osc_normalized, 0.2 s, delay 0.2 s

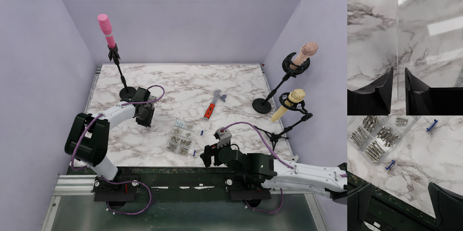R 121 -124 95, 67 46 -59, 42 -88 -21, 81. L 297 174 35, 29 -21 -93, -30 -95 12, 17. Camera -118 45 840, 50 -1 -86, -1 -100 1

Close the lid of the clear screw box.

[0.000, 0.000, 0.000, 0.000, 0.000, 0.000, -0.84, 0.001, 0.000, -0.039, 0.000, 0.000, 0.000, 0.62]
